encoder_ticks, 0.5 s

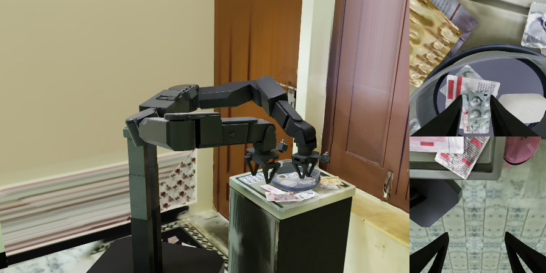R joints -112 48 112 -99 -104 3 83, 548 -234 130, 0 0 -100, 77 -64 0, 73. L joints 97 -11 -112 68 112 22 -68, 674 28 35, 7 -5 -100, -51 -86 1, 35. Torso joints 140. Base. Camera 795 -1678 804, -28 90 -34, 95 30 0
772,2594,3318,921,869,2078,2992,73,3154,1928,778,2816,3321,2298,1277,35,140,0,0,2048

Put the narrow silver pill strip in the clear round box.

772,2594,3318,921,869,2078,2992,73,3151,1928,778,2810,3321,2297,1277,47,140,0,0,2048
